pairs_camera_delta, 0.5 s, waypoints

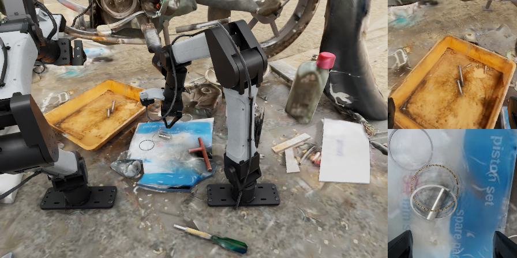R -89 -37 898, -22 74 64, -13 -67 73, 67. L -371 -209 767, 1 -10 100, 100 -2 -1, 98. Camera 636, -1 -76 -65

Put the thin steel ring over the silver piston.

R: position x=-1 y=+41 z=+5 rotation rx=-4.7 ry=-9.1 rz=+6.9 grip=+1 | L: position x=+0 y=+0 z=+0
